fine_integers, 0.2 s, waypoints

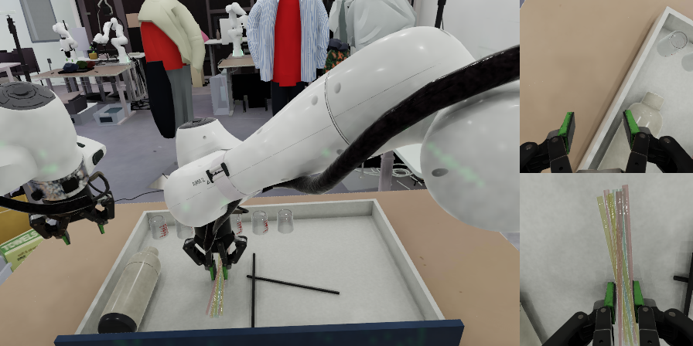R 479 81 31, -1 0 -100, -1 -100 0, 18. L 469 341 158, 37 20 -91, 49 -87 0, 55. Camera -97 -48 556, 89 4 -45, 1 -100 -7
47930,8055,3066,-31373,86,82,1781,46867,34124,15781,-28746,-7465,-6361,5450

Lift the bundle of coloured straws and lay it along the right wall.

48032,8071,2742,-31385,60,-37,2617,46868,34130,15781,-28745,-7468,-6367,5458
